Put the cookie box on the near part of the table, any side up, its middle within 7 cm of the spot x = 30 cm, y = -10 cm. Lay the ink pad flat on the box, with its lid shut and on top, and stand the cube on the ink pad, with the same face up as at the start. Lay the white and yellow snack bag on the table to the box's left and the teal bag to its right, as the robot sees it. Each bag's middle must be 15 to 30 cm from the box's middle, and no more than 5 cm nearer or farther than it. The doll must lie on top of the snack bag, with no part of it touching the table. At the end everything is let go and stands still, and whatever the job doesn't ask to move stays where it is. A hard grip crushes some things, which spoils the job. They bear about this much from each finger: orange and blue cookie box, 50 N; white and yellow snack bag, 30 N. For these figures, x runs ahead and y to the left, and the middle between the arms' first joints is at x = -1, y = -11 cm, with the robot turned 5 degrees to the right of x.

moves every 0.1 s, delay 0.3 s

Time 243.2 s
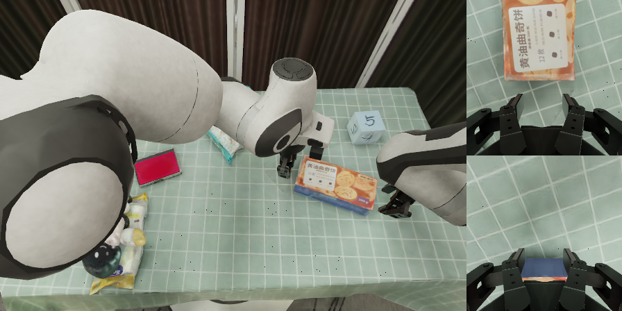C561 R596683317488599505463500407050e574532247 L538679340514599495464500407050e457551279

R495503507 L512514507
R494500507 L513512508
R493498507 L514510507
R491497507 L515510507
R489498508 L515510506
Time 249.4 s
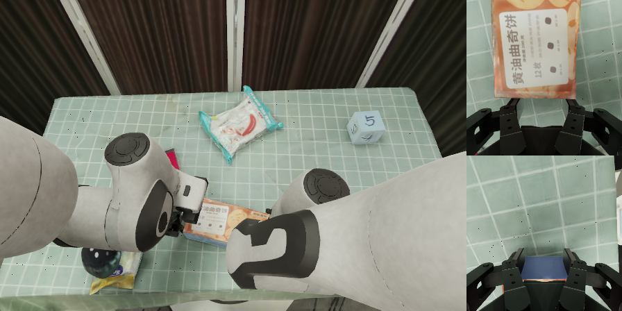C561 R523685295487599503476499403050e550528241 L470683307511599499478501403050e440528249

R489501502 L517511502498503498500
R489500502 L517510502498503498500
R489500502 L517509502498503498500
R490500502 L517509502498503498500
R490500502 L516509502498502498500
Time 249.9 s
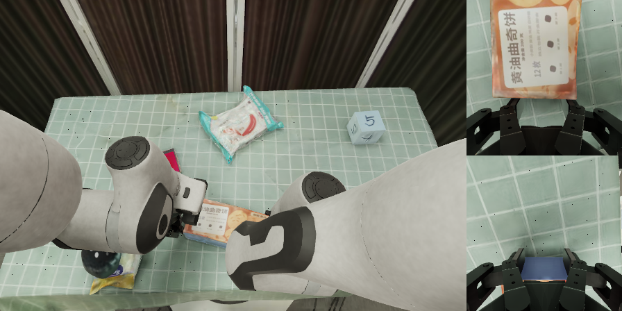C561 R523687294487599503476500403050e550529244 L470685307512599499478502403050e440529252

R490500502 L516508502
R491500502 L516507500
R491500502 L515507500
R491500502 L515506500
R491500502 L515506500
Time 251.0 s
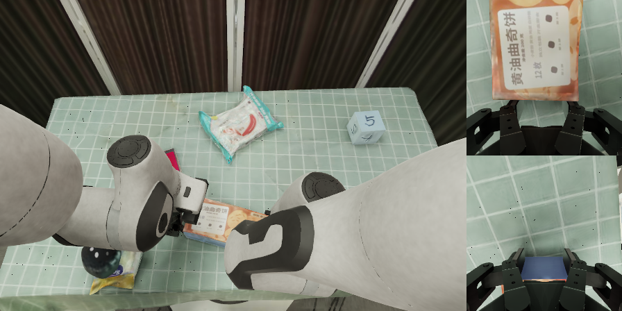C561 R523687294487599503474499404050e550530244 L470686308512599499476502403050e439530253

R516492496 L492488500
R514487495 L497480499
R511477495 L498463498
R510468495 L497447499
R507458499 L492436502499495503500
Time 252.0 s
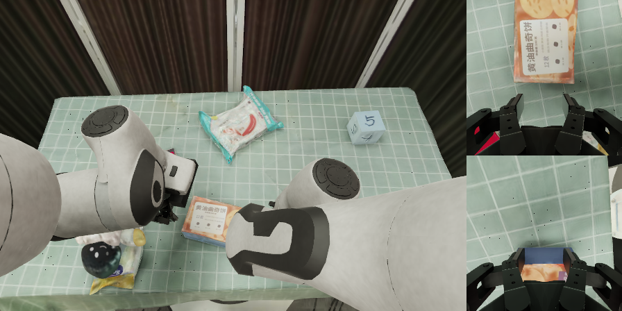C561 R522678296484599502475498403050e550526233 L466670311514599497480499402050e444525235

R474482533492503497500 L472480516490457508500
R471490537491503497500 L472485517488455507500
R468499540489503498500 L473489518487455506500
R466506542488504499500 L475493519486455504500
R465509544488504499500 L478499520485456502500
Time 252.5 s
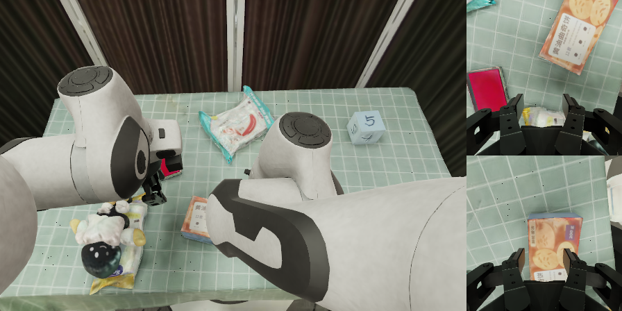C561 R510665305486599498472494404050e549525227 L458657316507600496525495403050e449525224

R464510545488504499500 L480502521485456500500
R464508545488503498500 L481505522484456498500
R464507545489503497500 L481506522484456496500
R466507546490503497500 L481507523485456495500
R467507547490503496500 L479509523485456494500
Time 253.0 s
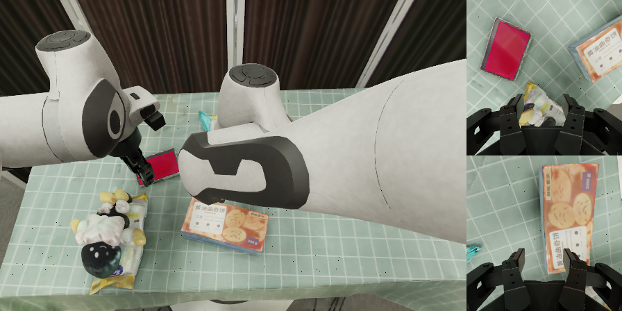C561 R493664319485598487468483407050e551531247 L448654323506599487573487433050e444525233

R469511547491502496500 L479512522486457493500
R470514548491502495500 L479515522486458492500
R475521545492502495500 L482520520488462491500
R479525543493501495500 L486523519489465491500
R487530536495501495500 L491532517492470491500
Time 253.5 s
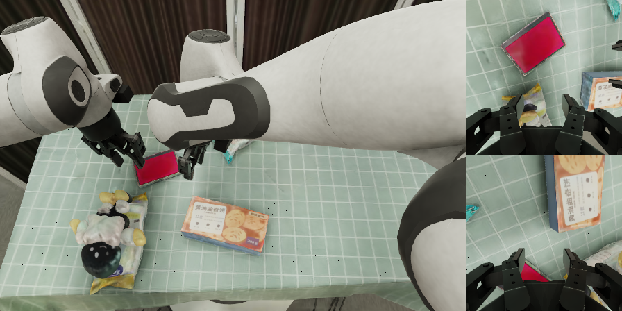C561 R475665333482595476465471411050e549544267 L440657332521596481596476484050e431527246

R494532531497501495500 L495540516494475492500e469522534
R502530524498500494500 L500544512496483494500e474523534
R508526519499500494500 L504546509497489495500
R512519515500499494500 L508537508498494496500
R514513513501499494500 L509528508498496497500
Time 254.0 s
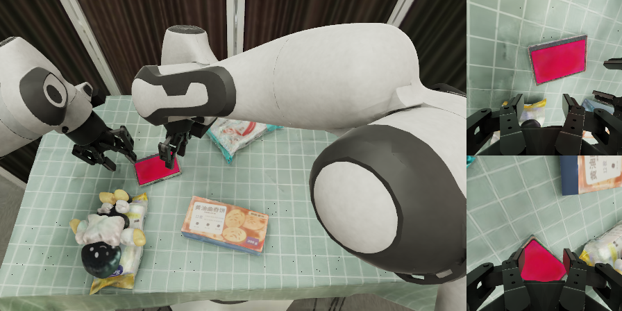C561 R462675343481593468463463415050e542561280 L432668336535592483592469522050e418533256

R516505511502499494500 L506515508498497498500
R517500510502499494500 L503505508
R517497509502498494500 L501499507
R517496509503498493500 L500496506
R517497508502498493500 L500496505
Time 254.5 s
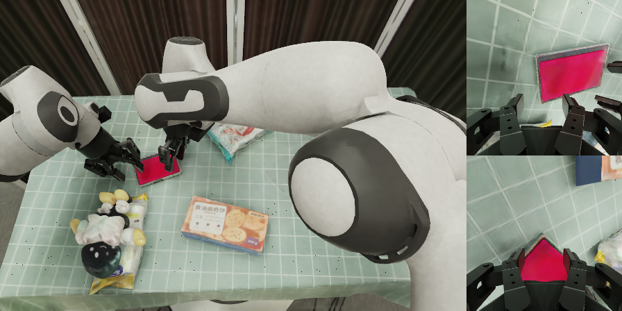C561 R460683345480592466463461416050e539569284 L434681337540590484590465528050e411539264

R517497508502498493500 L501497503
R515497507502499495500 L501498501
R510496505501500497500
R506497501 L500499498
R503497498 L499500498
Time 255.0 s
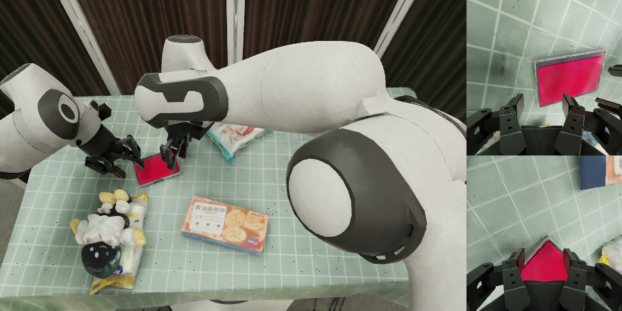C561 R462683347484593467463463415050e539569284 L434681339540590485589466530050e411540265

R501497498
R501498498
R501499498
R501500498
R501501498
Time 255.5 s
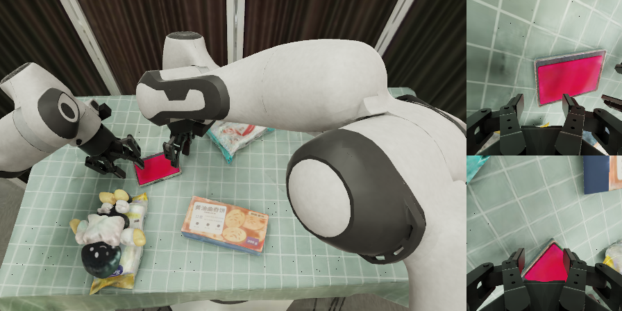C561 R464682348485593468462464415050e539569284 L434681338540590484589466530050e411540265

R501501497
R501501498
hold
hold
hold
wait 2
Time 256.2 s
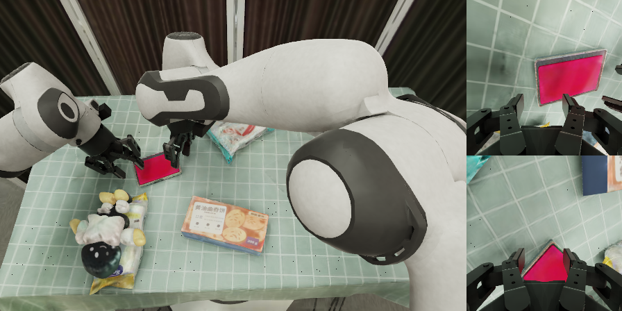C561 R464682347486593467462464415050e539568284 L434681338540590484589466530050e411540265

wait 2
R499502502500500500484 L501502501501500500484
R498504503500500500484 L501504503501500500484
R497507503500500500485 L502506503501500500485
R497509504 L502509504
R496511503 L502510504
R495512502 L503511504
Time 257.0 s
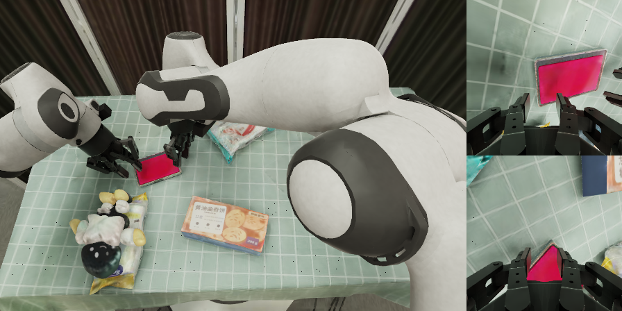C561 R465682347486594467462465415034e539568284 L434681338540590483589466530035e411540265

R494513501 L503510503
R494512500 L503509502
R495511500 L502507502
R496510500 L502506501
R497509501 L501504501
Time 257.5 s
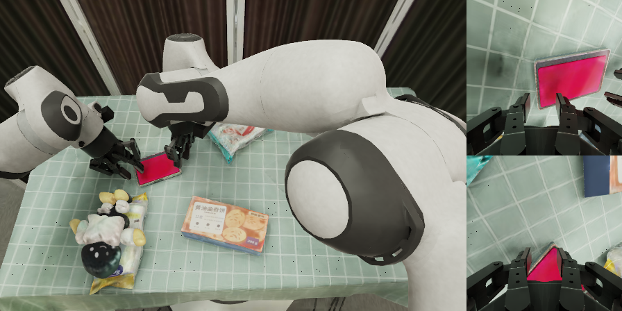C561 R465683347487594467461465415034e539568284 L435683338541590483589465530034e410541267

R497508502 L500504501
R497507502 L500503501
R496506502 L500503501
R496506503 L500503501
R496505502 L500503501
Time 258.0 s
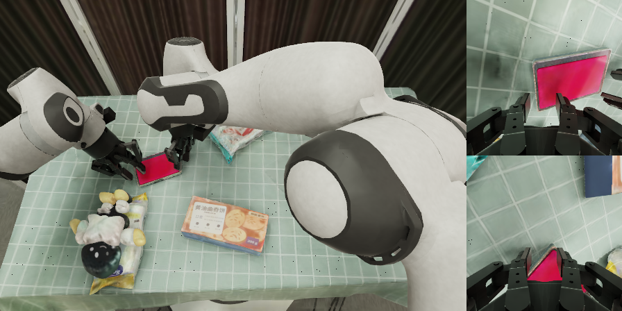C561 R465685346487594467461465415034e539569284 L435684338541589483589465530034e410542268

R497504502 L500503500
R497503503 L500503499
R498501503 L500502498
R498499504
R499499503
hold
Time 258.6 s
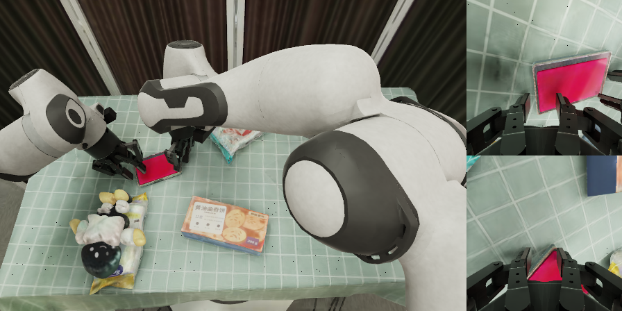C561 R464686346486593467461464415034e538570284 L435685339540590484589466529034e410542268

hold
hold
hold
hold
R501499499
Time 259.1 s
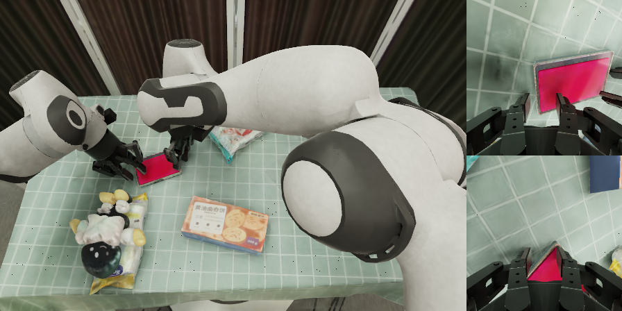C561 R464686347486594468462465415034e538570284 L435686338540590484589466530034e410542268

R501499499
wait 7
R499500499
R498500499 L501500501
R497501498 L503500501
R496501498 L504500502
R495501498 L505500502
R495501498 L505501503
R494501498 L505501503
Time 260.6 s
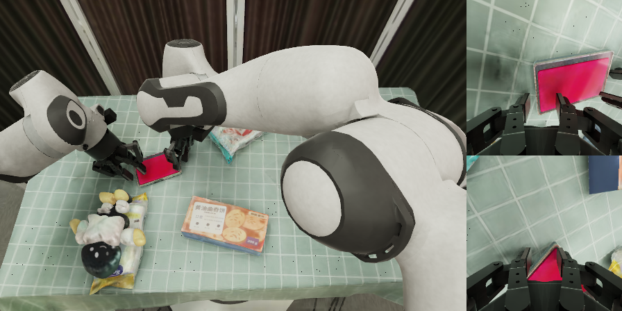C561 R464686347486594467462465415034e538570284 L435686338540590484589466530034e410542268

R494501498 L506501503
R493501499 L506501503
R493501499 L506501504
R491501498 L508501505
R489501497 L511501505
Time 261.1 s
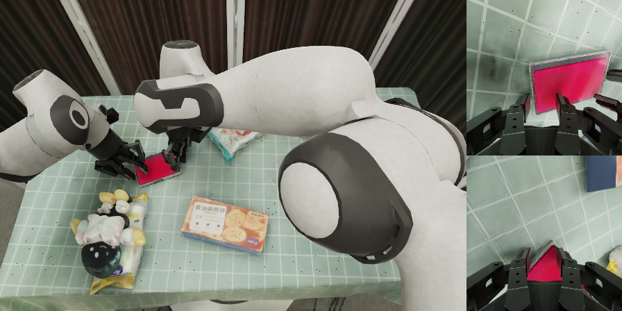C561 R463686346486594467463465414034e537570284 L437686339540590484589466530034e411542268

R489501497 L511500505
R489500497 L510499505
R488498497 L510497505
R488496496 L510495505
R488490496 L510489505
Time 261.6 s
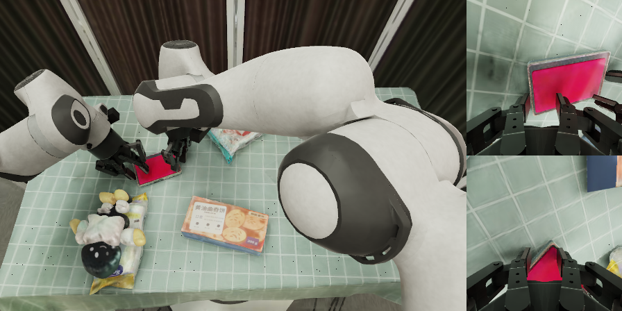C561 R463686346487594468463465414034e537570284 L437686339539591484589466530034e411542268

R488485496 L510484504
R488476496 L510474504
R489468495 L510466502
R489462493 L510461501
R489460492 L510459499
R488470491 L510468499
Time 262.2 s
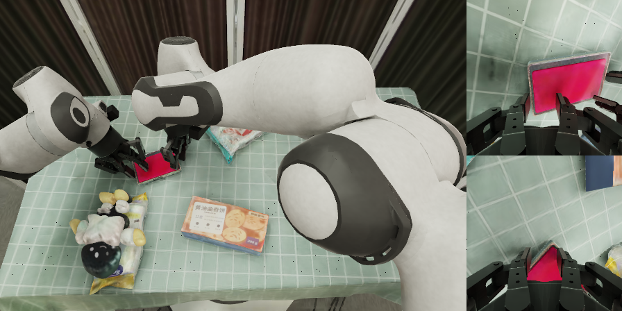C561 R462684347487594468463465414034e537570284 L437683340538591485590467530034e412541267

R488480490499502503500 L510478498499499497500
R488489489499502503500 L510488497498499497500
R489495488498502503500 L511493496498499496500
R489496488498502503500 L511495496498499496500
R489496488498502503500 L511495496498499496500
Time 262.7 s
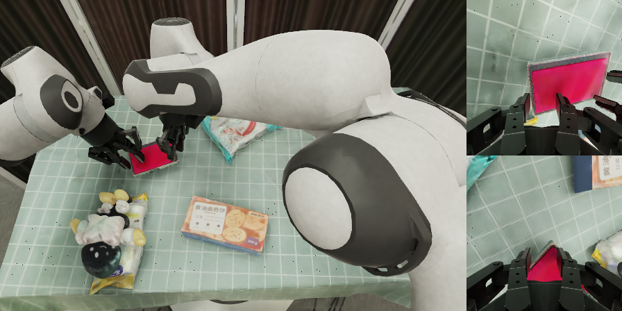C561 R462674348489594469463467413034e537566282 L437674341537592485590469529034e416536262

R489496488498502503500 L510496497499500497500
R489495489498502503500 L510496498
R489495489498502503500 L510496498
R489495490498502503500 L510496499
R488490489498502503500 L511491499
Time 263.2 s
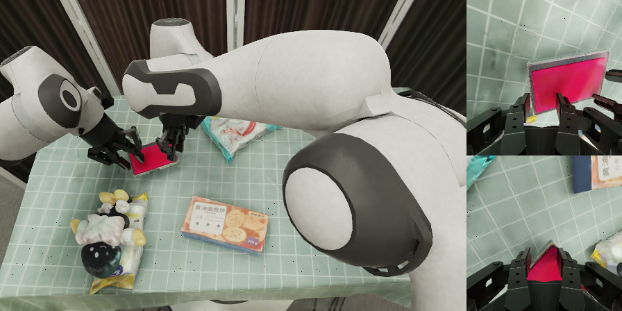C561 R462674348489594469463467413034e537565281 L437673340538591485590468530034e416536261

R486485489498502503500 L513487500
R486476488498502503500 L513478500
R485468488498502503500 L514469500
R487459485498503504500 L516460498
R489453483498504504500 L518454496500502498500
R496452475498506504500 L524453491500505498500
R503454467498508504500 L530454486500507497500
R510462458498511504500 L536462480500510497500
R515469451498512504500 L541470475501512497500
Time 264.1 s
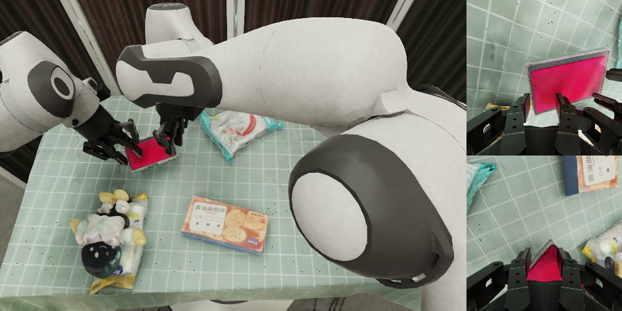C561 R463665348489595470461468414034e538560278 L438664340537591484590468530034e420532256

R512478453499512504500 L538479476501511497500
R513484451499512504500 L540486474501512497500
R514488450500513504500 L541489473501513496500
R513491453500513504500 L540491475502513496500
R515492452501514504500 L543493473502513496500
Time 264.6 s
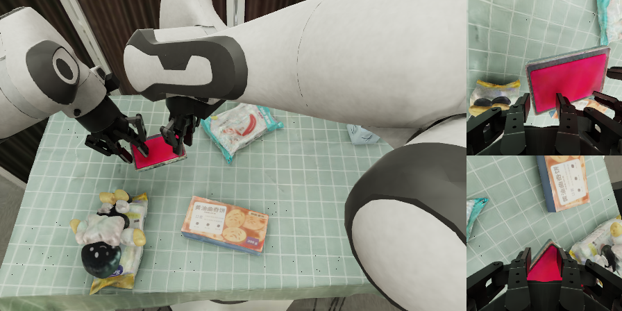C561 R472653340486594470453467418034e545547269 L446652333535591479593469521034e430527247

R516493451501515504500 L546494472501514497500
R514494454501514504500 L544494473501513497500
R516495454502514503500 L546495472501514496500
R516496454502514503500 L547495471501514496500
R514496458502513503500 L545496472501514496500
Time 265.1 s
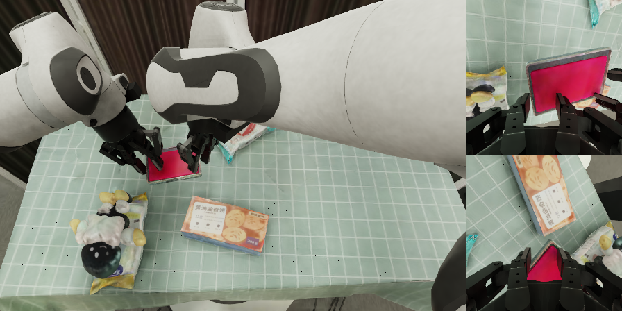C561 R482651327481594471442466426034e549536255 L456651325532591474595469508034e436526241

R515498458503513503500 L547498470501514496500
R516500458503513504500 L548499469500514496500
R514501462504512504500 L546500470500513496500
R515506463504512504500 L548505470500514496500
R516510464505512503500 L548510470500514495500
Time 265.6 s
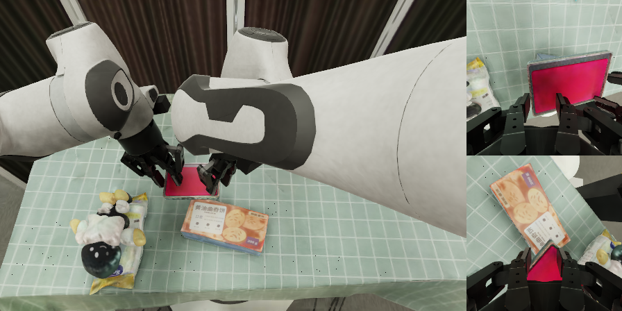C561 R493652313478594473430465437034e551528240 L467651316527591470595470494034e442525236

R512510471505510503500 L544511474500512495500
R510516476505509503500 L541519476500511495500
R508520480505508503500 L539526478500510495500
R503516488504506503500 L533522484500508494500
R500519492504504503500 L528527487498506494500
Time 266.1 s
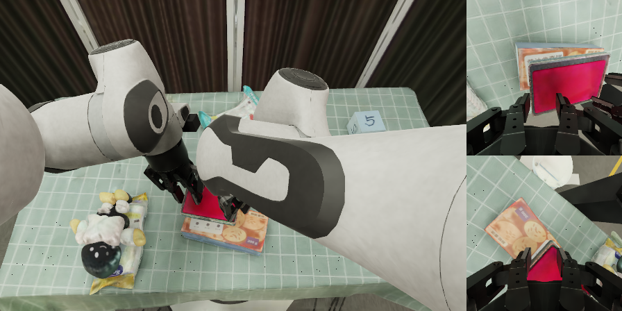C561 R503656300474594476422465448034e551525227 L478654307522592466594471481034e445525234

R497520497504503503500 L524530491498505494500
R495522499504502503500 L521532493497504494500
R493518501503502503500 L519526494497504494500
R491518502503501503500 L517524495497503495500
R490516503503501503500 L515522496497503496500
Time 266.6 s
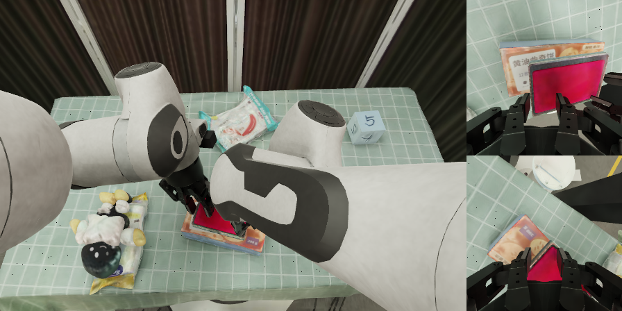C561 R508663295473594479419466452034e550525225 L483661303520592467592471475034e445525236

R490515504503501503500 L513520497497503497500
R489514504502500503500 L513519497497502497500
R490512504502500503500 L513517497497502497500
R491511504502500503500 L513517497498501497500
R491511505503501503500 L512517498498501498500
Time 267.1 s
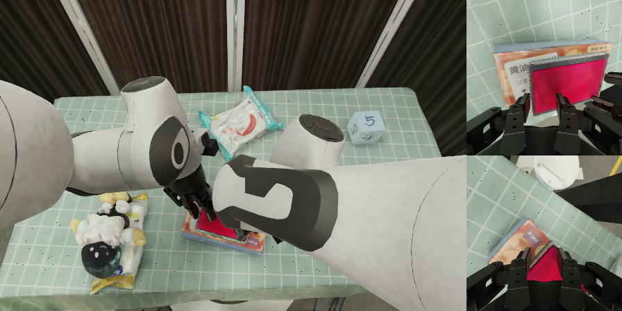C561 R508669294472594480419466453034e551525230 L484667303521592466591469473034e441527244

R491511505503501503500 L511517498
R491509505503501503500 L512514498498502498500
R492506504502500502500 L512511497498502498500
R492504504502500502500 L512509497498502498500e498505515
R492502505503500502500 L512507498
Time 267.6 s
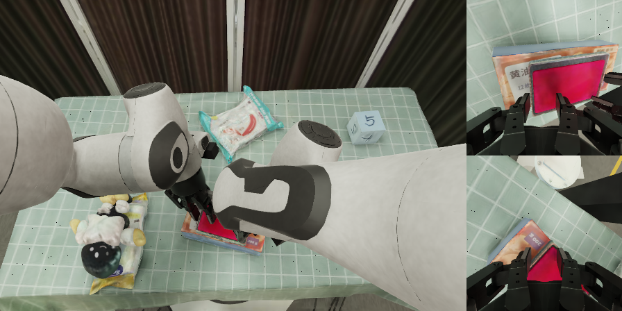C561 R508673294472594480419465453034e551526234 L484671303522591466591469474034e438528248

R492501505503500502500 L512507498
R492501505503500502500 L513505499
R492501505503500502500 L513505499
R492501505503500502500 L513505499499501497500
R492503505503500502540 L513508499499501497516
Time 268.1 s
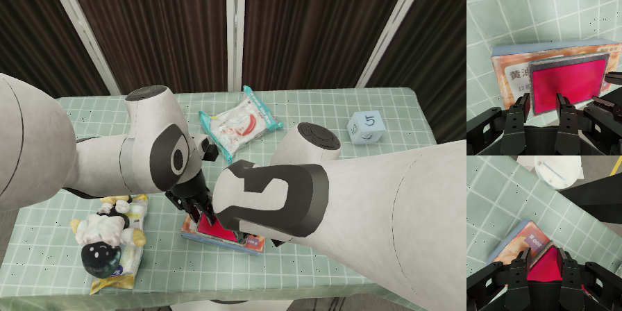C561 R508674293472594480419465453034e551526235 L484672302521591465591469474034e438528250

R492504505503500502540 L513511499499501497516
R498504502502501502540 L506509501499501497515
R507504499502501502537 L496507503
R515504497502501501525 L487504506
R521504494501501501513 L482503507
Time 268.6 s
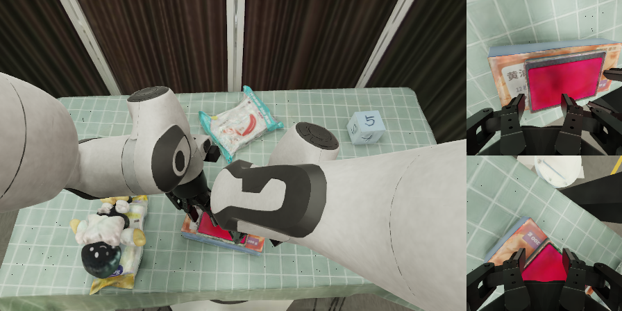C561 R507674294471594480420465452054e551526235 L485673302521591465591468473049e438528250

R523502494 L483501506
R522500495 L485499504
R522495500502502500500 L489494506500507499500
R523490504502503500500 L491489508500511500500
R532487514503504499500 L492484515502520501500
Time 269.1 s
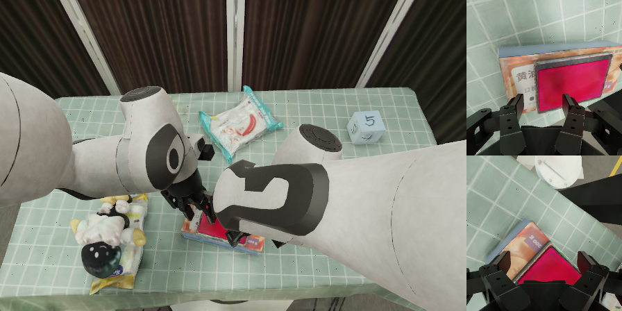C561 R509674293471594480420465451085e551526235 L481673304523591466591468475050e437529251

R541485522503505497500 L491480523504527502500
R554486535504506495500 L490477531506536502500
R563487544503508494500 L491476536507541502500
R568490551503510493500 L492476539507545502500
R569492553502511493500 L494478540507547501500
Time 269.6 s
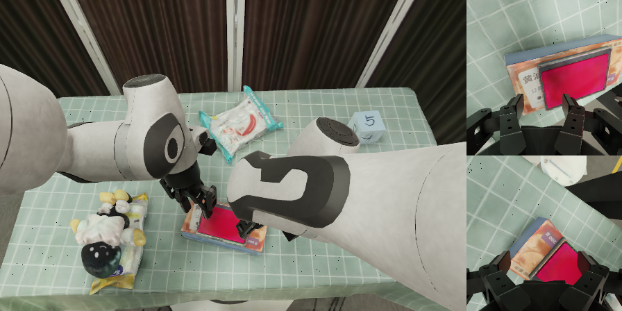C561 R516672298471594483418467454085e552526234 L479670307516592464586469459050e437529251

R568496555501511493500 L495480541507548499500
R566500555501511494500 L495482541506548498500
R565502557500511494500 L494484541506548497500
R565503557500511494500 L494485541505548497500
R566503558500511493500 L494486542505548496500
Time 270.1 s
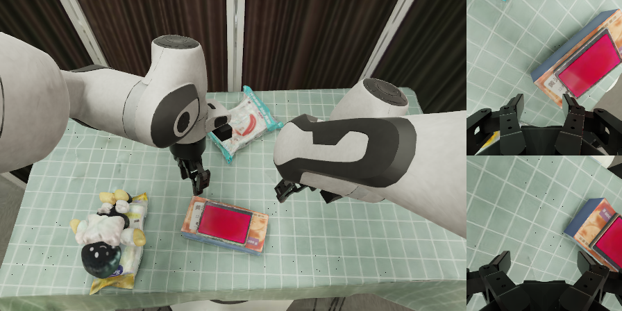C561 R539666318478597492411477461085e558527236 L476660322495596474551480416050e438529251

R566503558500511493500 L494486543505548496500
R566503558500511493500 L494487545504548494500
R566502558499511493500 L493488546504548493500
R567503558499511493500 L493490547503548492500e490505514
R568503559499511493500 L493492547503548491500e488507517
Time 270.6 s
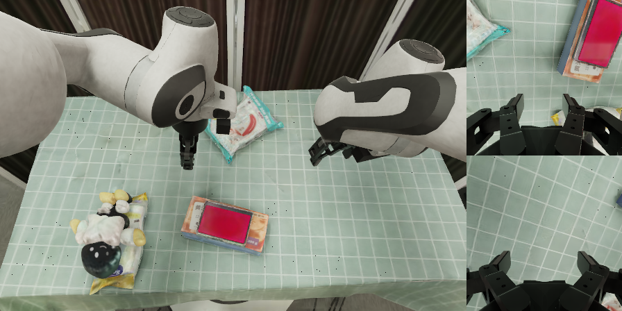C561 R562665339486599498405486472085e564531248 L475653335487598488494487401050e438529251

R565506556500510493500 L494496545502545492500
R561509552499509493500 L496499541501543492500
R552514544499508494500 L497504536500536492500
R545518537499507494500 L497508533499531493500
R533521526499505496500 L497513527499523494500
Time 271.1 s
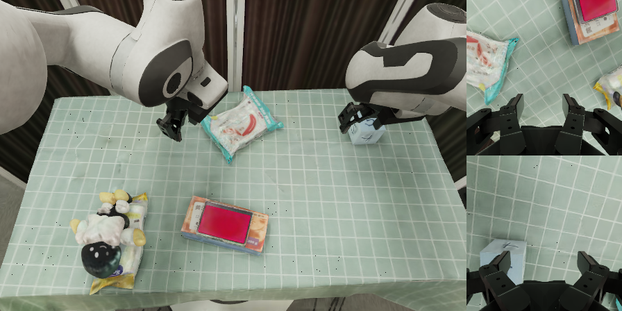C561 R584663361494600500402494483085e570539260 L472647349492600500440495420050e436529252

R523522517499504497500 L498517522499518495500
R515516509499503497500 L499515517500512497500
R512509504499502497500 L499512513500508498500
R510502502499502497500 L499508511500505499500
R509499501 L498505510500504499500
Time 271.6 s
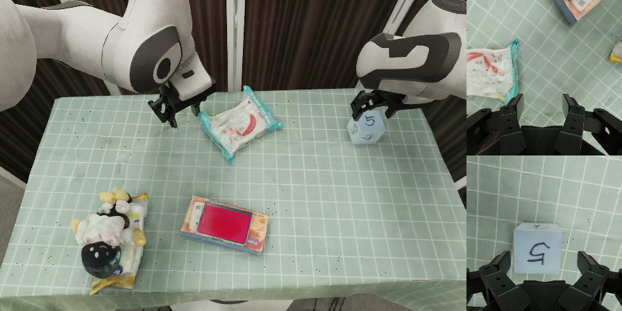C561 R595669372498600500401498489085e574548270 L471648357498600501418499443050e432532258

R509499500 L497504509501504499500
R509500499 L497504509501504499500
R508501499 L497504508500503499500
R505501499 L498504506
R502501500 L499503504
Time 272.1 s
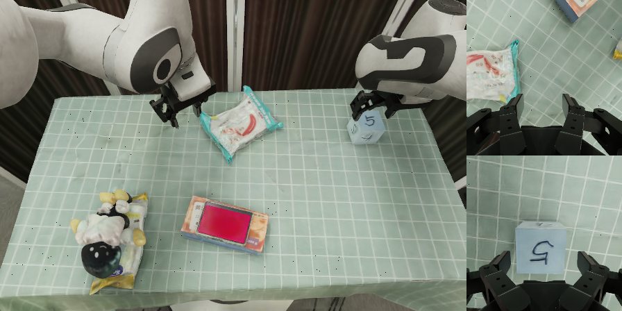C561 R596670373499600500400499490085e574549272 L472649358499600501416500446050e431533260

hold
hold
L501498498
L500498498
L499498498
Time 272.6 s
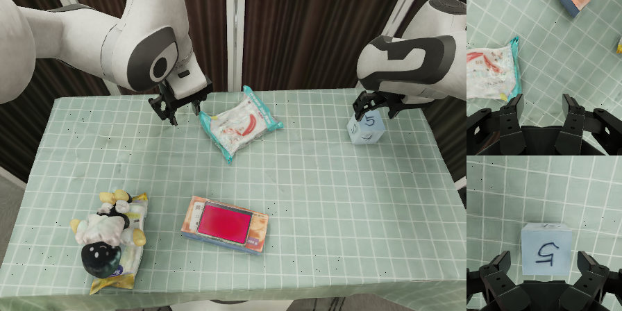C561 R597670373500600499400500491085e574549272 L471651360501600500415501447050e429534262

L498498498
L498498498
L498498498
L498498498
L498498498
L498498498
L498498498
L498498498
L498498498
L498499498
L498500497
L498501497
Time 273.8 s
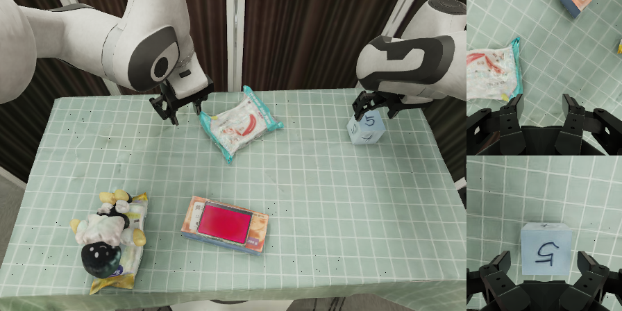C561 R597671373500600499400500491085e574550272 L472650360501600501415501448050e429534262

L499502497
L499501498
hold
hold
hold
